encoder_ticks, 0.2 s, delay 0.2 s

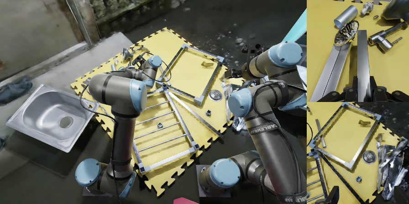R joints -73 -53 -111 -79 83 16, 369 -366 435, 48 0 -88, -1 -100 0, 88. L joints -104 -129 -92 -31 121 -62, 709 139 64, 40 45 -80, 79 -61 4, 21. Camera -161 -1 1072, 53 2 -85, 1 -100 -1
1221,1440,787,1146,2991,2226,88,867,581,997,1696,3430,1341,21

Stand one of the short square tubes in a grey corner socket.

1221,1440,787,1146,2991,2226,88,852,705,1002,1562,3299,1166,0
